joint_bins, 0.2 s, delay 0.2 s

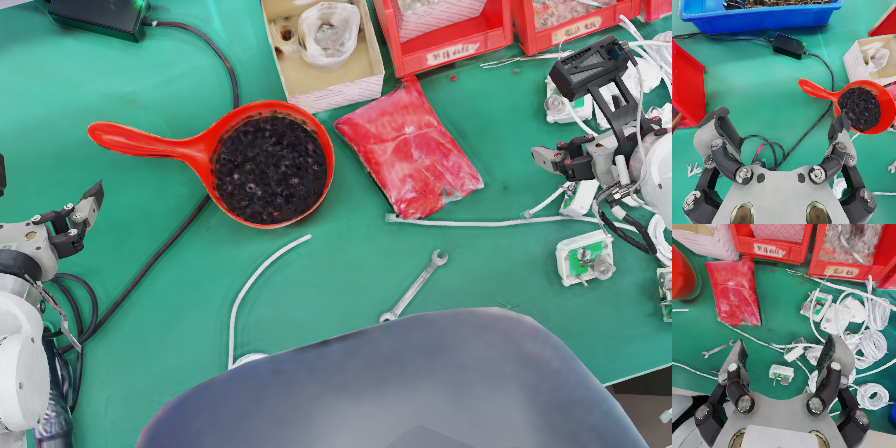R joints -108 -43 109 -128 -39 6 69, 357 -349 163, 54 13 -83, 18 -98 -4, 101. L joints 88 -59 -80 -127 62 15 -57, 449 227 219, 78 -16 -60, -19 -98 2, 120. Camera 176 -13 1042, 18 -5 -98, -29 -96 0

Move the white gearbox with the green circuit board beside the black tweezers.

121 142 126 127 134 145 140 189 128 128 128 128 128 128 128 255
